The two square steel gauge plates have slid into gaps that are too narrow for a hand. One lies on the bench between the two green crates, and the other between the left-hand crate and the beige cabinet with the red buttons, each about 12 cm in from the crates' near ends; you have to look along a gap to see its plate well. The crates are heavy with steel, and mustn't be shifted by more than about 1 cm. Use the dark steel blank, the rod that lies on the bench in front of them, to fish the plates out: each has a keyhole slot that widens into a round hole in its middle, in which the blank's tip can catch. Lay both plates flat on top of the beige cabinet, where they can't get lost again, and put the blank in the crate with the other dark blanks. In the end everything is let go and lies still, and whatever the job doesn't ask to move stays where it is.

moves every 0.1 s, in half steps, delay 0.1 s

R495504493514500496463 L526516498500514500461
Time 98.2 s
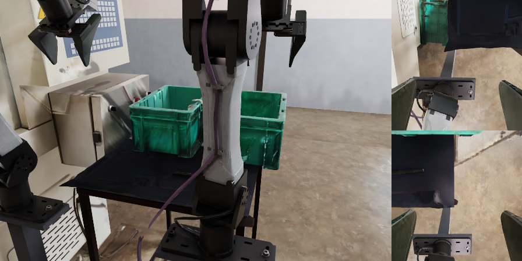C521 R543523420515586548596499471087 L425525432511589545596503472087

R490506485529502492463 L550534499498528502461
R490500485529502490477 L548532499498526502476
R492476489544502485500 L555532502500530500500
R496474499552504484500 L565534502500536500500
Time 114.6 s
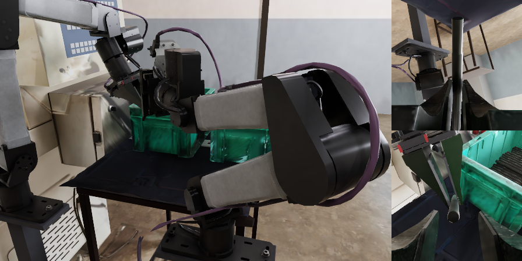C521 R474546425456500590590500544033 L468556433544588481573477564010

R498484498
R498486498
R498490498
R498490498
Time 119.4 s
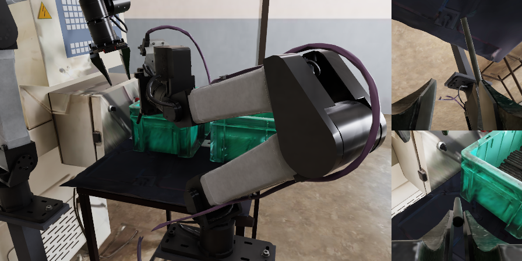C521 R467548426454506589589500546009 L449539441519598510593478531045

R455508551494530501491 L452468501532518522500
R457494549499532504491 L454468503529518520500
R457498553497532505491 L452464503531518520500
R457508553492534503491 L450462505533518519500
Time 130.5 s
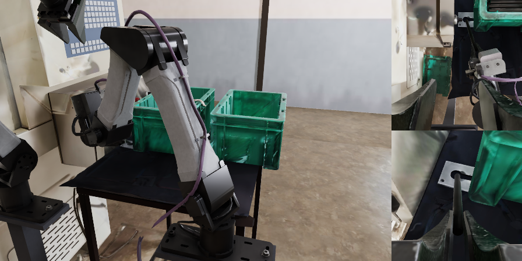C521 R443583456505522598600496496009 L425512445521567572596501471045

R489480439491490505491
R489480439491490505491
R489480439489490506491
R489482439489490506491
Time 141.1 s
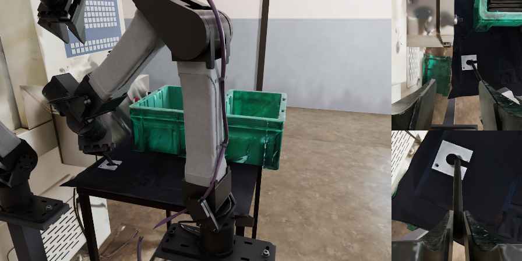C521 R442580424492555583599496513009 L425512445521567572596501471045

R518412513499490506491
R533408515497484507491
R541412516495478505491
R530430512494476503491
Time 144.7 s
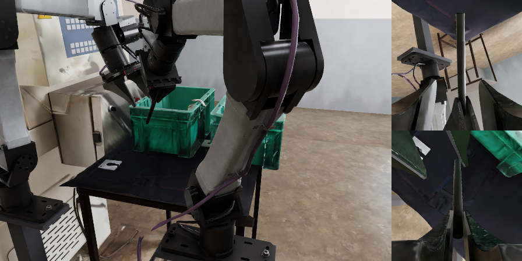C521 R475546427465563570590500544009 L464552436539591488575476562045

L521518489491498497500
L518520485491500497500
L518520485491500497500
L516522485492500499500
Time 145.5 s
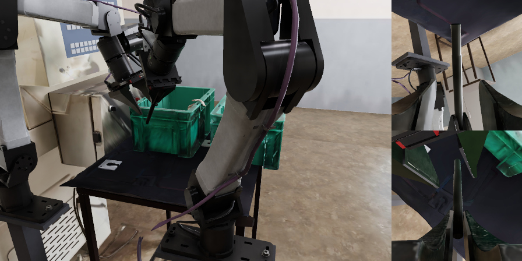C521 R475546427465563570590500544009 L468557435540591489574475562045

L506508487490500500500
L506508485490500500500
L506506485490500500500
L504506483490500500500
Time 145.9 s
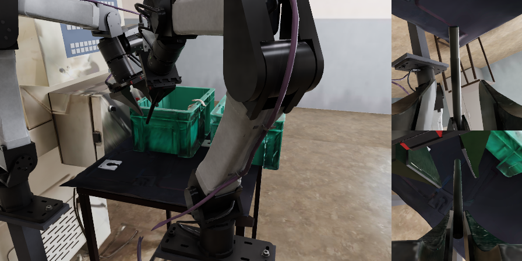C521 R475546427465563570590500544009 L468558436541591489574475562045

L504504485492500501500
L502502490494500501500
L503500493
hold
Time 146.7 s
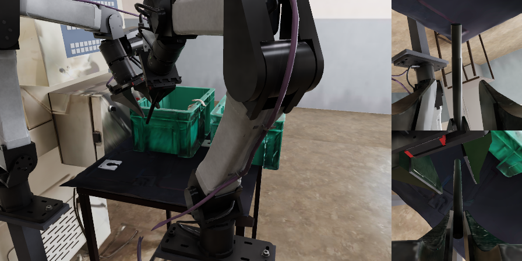C521 R475546427465563570590500544009 L469559434541590486574476563045

L498500498500500500460
L498500498500500500473
L498500498500500500491
L498500500500500500491
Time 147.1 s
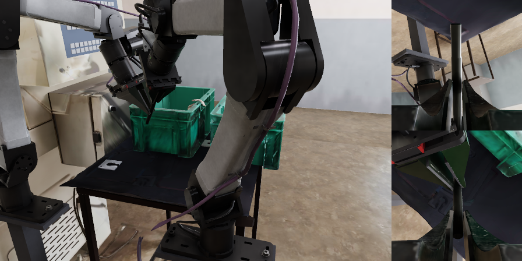C521 R475546427465563570590500544009 L469559434541590486574476564010

L498500498500500500491
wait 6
R500498500500500500523
R498498500500500502523
R498498500500500502519
L501494504
L501494504
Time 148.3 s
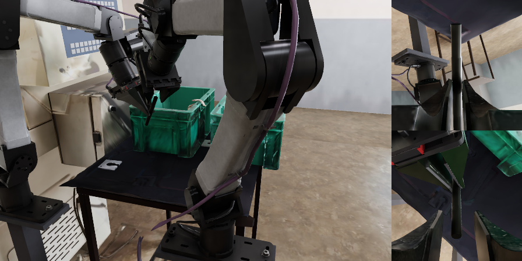C521 R475546426465563570590500544031 L469559434541590485574477564010

L501494504
L501494504
R500498500515502506500 L500494502
R502498498528502514500 L500496502
R501500494539500518500 L500496502
R501498494544500522500 L500496502
R496490503548500523500 L500496502
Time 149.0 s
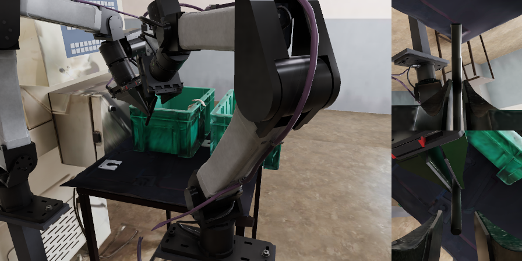C521 R476547425462552577590501544031 L469559434541590485574477564010

R493488505550500525500 L500496502
R493486505550500525500 L500496502
R495482505553500527500 L500496502
R495476505553502527500 L500496502
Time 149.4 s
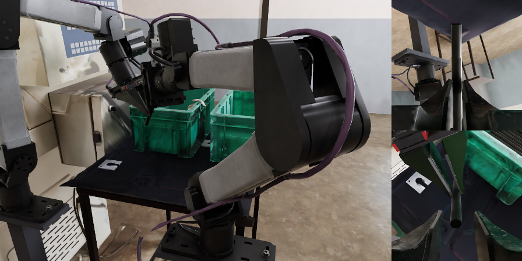C521 R476548425457529586590501545031 L469559434541590485574477564010

R497474505554502526500 L500496502
R496472503541502520500
R496472501528500514500
R496472499518500509500
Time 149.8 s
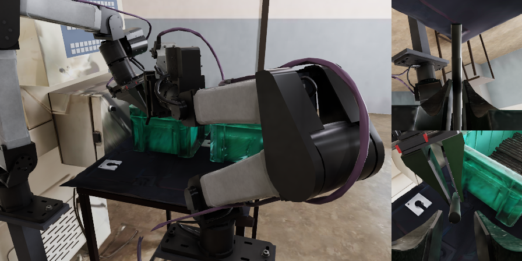C521 R476548426456507590590501544031 L469559434541590485574477563010

R495486497511500504500
R497502494
R497508494
R499512496
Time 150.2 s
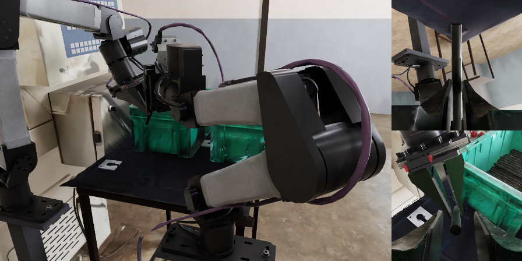C521 R475544426456500590590501544031 L469559434541590485574477563010

R502510498
R500506498
hold
hold
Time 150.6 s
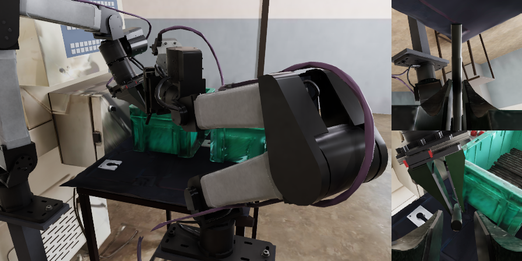C521 R475545426456500590590501544031 L469559434541590485574477563010

hold
hold
R502506498500500498488
R501508496500500500488
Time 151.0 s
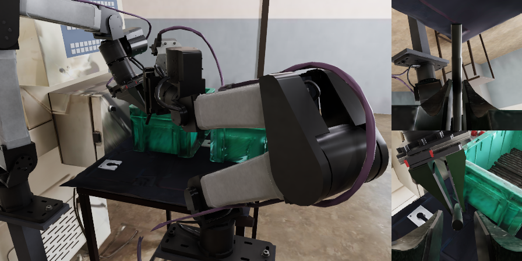C521 R475545426456500590590501544029 L469559434541590485574477563010

R501506496500500500492
hold
hold
hold
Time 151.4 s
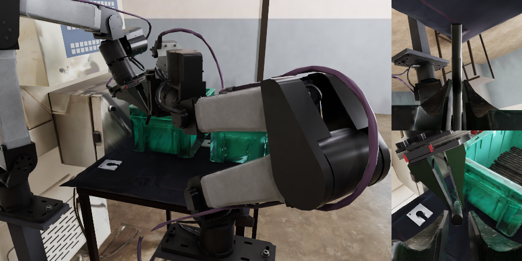C521 R475546425456500590590501544020 L469559434541590485574477563010

hold
R498500500500498500480
R498500500500498500480
R498500500500500500491
R498500500500500500491
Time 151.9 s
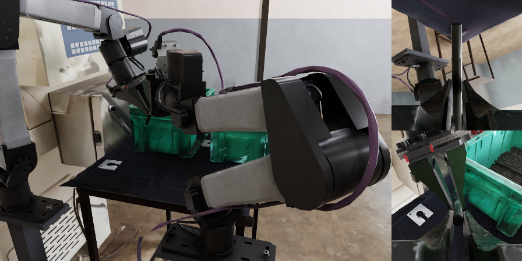C521 R475546425456500590590501544009 L469559434541590486574477563010

R500500500500500500491
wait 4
L502500500500500500540
L502500500500500500540
L500500500500500500540
L500502500498500500523
L500502500498500500518
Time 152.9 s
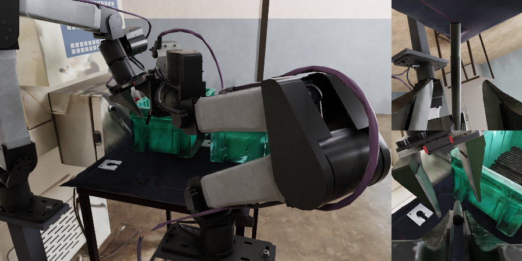C521 R475546425456500590590501544009 L469559434541590486574476563057

L500502498498500502507
hold
hold
L498504500
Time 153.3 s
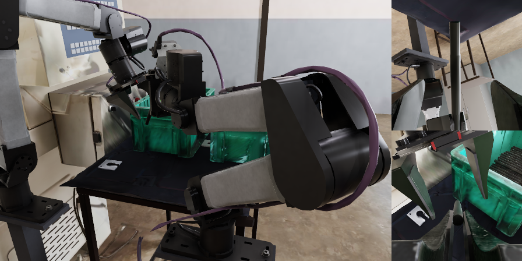C521 R475546425456500590590501544009 L469558434541590486574476563070

L486482504500502502500
L473462506503504504500
L464458505512512510500
L458470500517518518500
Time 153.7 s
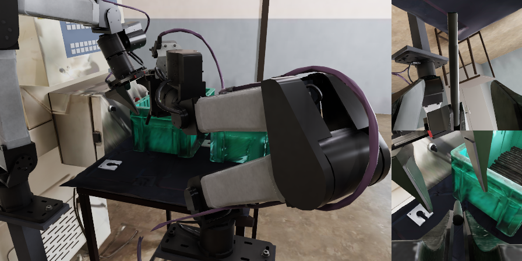C521 R475546425456500590590501544009 L468554435541590487574475562070

L456492492522524525500
L456504490527528528500
R525510502498514500491 L456510490529530530500
R549522503496528499491 L459506494533530529500
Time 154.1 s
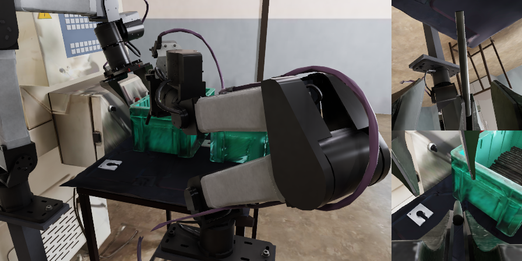C521 R475546425456500590590501544009 L463552435531595493582477552070

R571532503494540499491 L459506498535530529500
R583538504491546497491 L462504502535530529500
R585526512496550503491 L462506504535530529500
R584514520501552506491 L462508506537528529500
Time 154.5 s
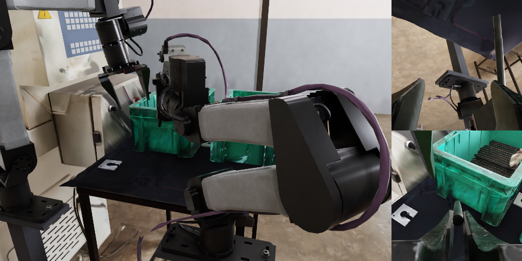C521 R483549425470500595595501530009 L459552434519598503592481535070

R579504531508554511491 L463506508536528527500
R572492538515556516491 L463508508536528527500
R559496542512552514491 L466516515538526527500
R549498541512546514491 L473522524542526524500
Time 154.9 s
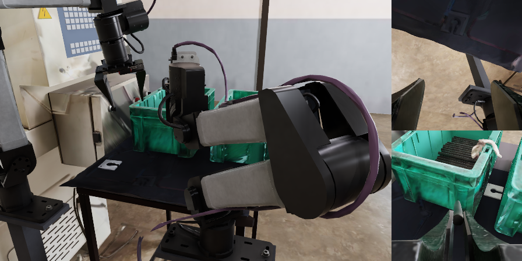C521 R493552429493499600600501507009 L455551433510598517597487518070

R540492540514540514491 L481524535549524515500
R536492541516536514491 L491522548554524506500
R533492542516530514491 L490524554559522499500
R529490544516526514491 L493524560562520493500
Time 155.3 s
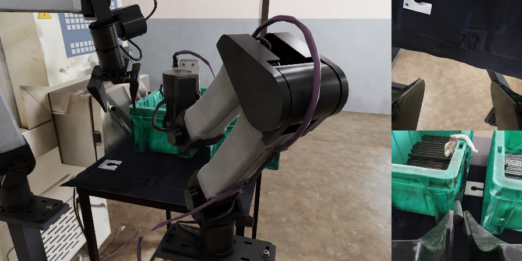C521 R497558436511500599599500489009 L450555434506594533600493503070

R530490552516524512491 L487528559561520491500
R527492561516524510491 L485528559563520489500
R523492571513518508491 L483528559561520491500
R521490576513512506491 L483530559559518491500
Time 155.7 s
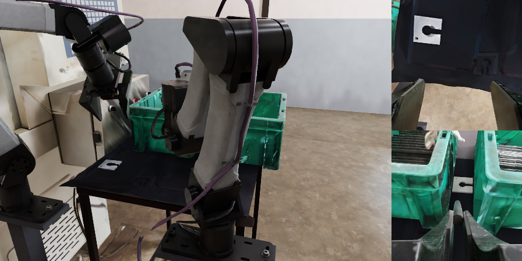C521 R501565442521503598598498479009 L444562437514584552599491489070

R521490572511508506491 L480536556550514497500
R514496567509504505491 L475546550540512500500
R504494554507498503491 L484534543533508501500
R500496553507496503491 L488540540523506503500
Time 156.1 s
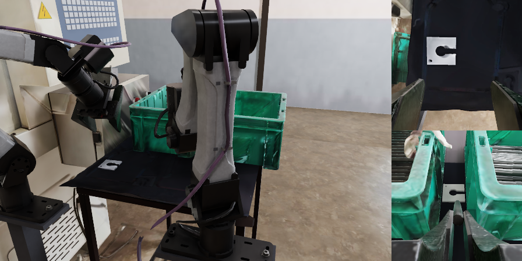C521 R505569451528503596596498472009 L438572439518575564598494479070

R501498550505498503491 L494546539514504502500
R502502552 L489554536509500503500
R500498540 L498544527506502499500
R498492529505496503491 L505538521506504497500
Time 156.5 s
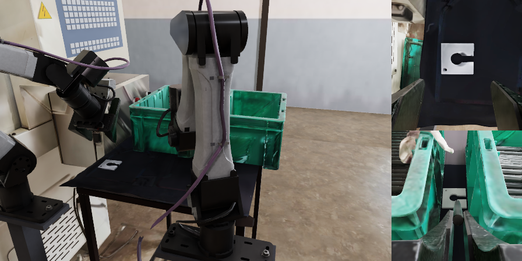C521 R506571457529504596596498471009 L434580442515574566598500478070

R497488521507496503491 L509534521505504495500
R497486519507498503491 L507538519502502498500
R496486517507498503491 L507536517
R496488517 L506530515504502497500
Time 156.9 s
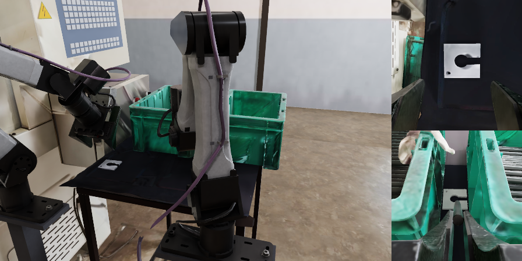C521 R506571458528504596596498472009 L433585443514575564597501477070

R496488517 L506526515
R498490514 L506524515504500497500
R499496508 L504524514
L504524514502500498500
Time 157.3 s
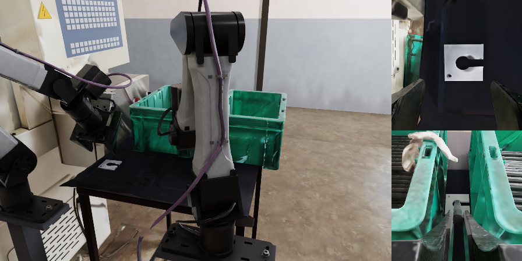C521 R506570459527502596596499473009 L432589444513576564597502477070

L504522512
L506516511
L505512509505500495500
L505510509505500495500
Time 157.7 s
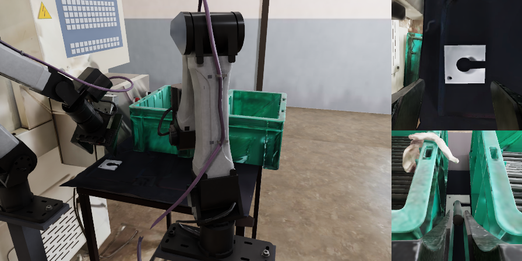C521 R506570460527502596596499473009 L432590444513577563597502477070

L503510508
L503508510
L503508510
L505506507
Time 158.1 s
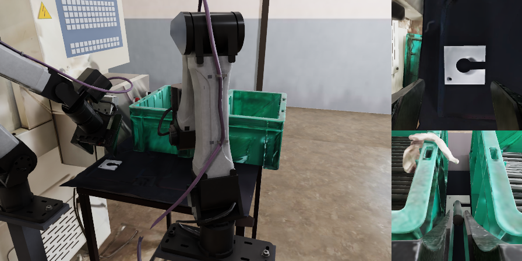C521 R506570460527502596596499473009 L432591444513576563597502477070

L505502507
L505498505
L503498504
hold
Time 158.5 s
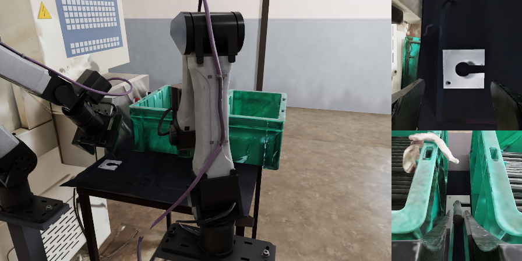C521 R506570460527502596596499473009 L433591445515575564597501477070

hold
hold
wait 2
R503504504
R503510506
